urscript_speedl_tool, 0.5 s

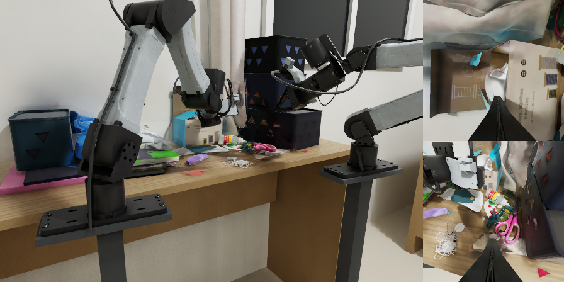R 202 95 839, -60 53 60, 71 -1 71, 0. L -21 135 976, -12 28 95, 22 94 -25, 0. Camera 251, 0 23 97, 100 0 0

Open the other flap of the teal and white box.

speedl(in_tool([0.000, 0.000, 0.000, 0.00, 0.00, 0.00]), a=5) # right
rq_move(255) # right
speedl(in_tool([-0.028, -0.008, 0.012, 0.01, -0.05, -0.02]), a=5) # left
rq_move(255) # left
